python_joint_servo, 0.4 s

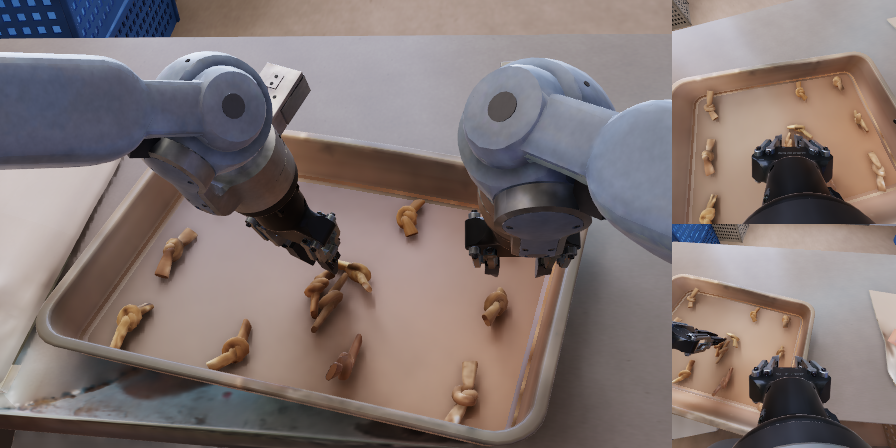R joints 25 34 -64 103 135 -33 60, 569 -240 97, 44 0 -90, 1 -100 1, 34. L joints 144 80 -91 -69 -140 36 -33, 632 -42 38, 33 -16 -93, -44 -90 0, 28. Camera 0 -198 705, 71 15 -69, 11 -99 -11
right.servo_j([0.444, 0.593, -1.122, 1.792, 2.365, -0.571, 1.041])
right.gripper.move(0.034)
left.servo_j([2.505, 1.391, -1.587, -1.206, -2.437, 0.632, -0.582])
left.gripper.move(0.028)

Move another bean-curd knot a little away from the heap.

right.gripper.move(0.035)
left.servo_j([2.493, 1.415, -1.529, -1.189, -2.453, 0.604, -0.541])
left.gripper.move(0.027)
